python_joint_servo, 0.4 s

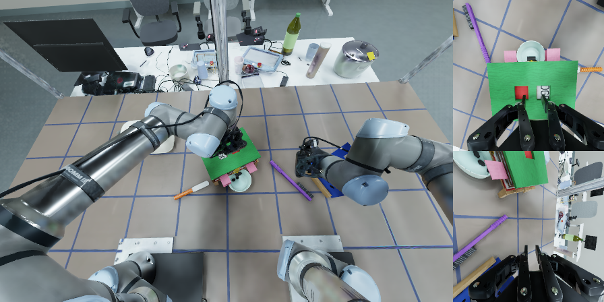R joints 68 -98 118 30 73 72, 449 -326 210, 67 3 -74, 74 3 67, 21. L joints -117 -109 -92 -69 90 130, 485 -15 184, 0 0 -100, -41 91 0, 40. Camera 181 -34 810, 42 3 -91, -2 -100 -5
right.servo_j([1.188, -1.709, 2.054, 0.519, 1.269, 1.256])
right.gripper.move(0.021)
left.servo_j([-2.036, -1.911, -1.597, -1.210, 1.576, 2.271])
left.gripper.move(0.040)

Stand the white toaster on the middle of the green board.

left.servo_j([-2.017, -1.908, -1.598, -1.210, 1.575, 2.258])
